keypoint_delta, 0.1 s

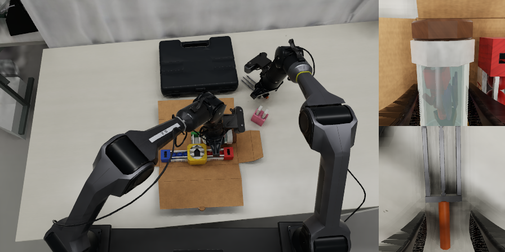R 246 851 497, -8 99 8, 76 1 65, 40. L 70 836 317, 12 99 1, 5 0 -100, 40. Camera 868, -2 92 39, 100 2 0

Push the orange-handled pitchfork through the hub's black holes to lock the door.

R499502499501499505494498500 L500507499499500538504500458
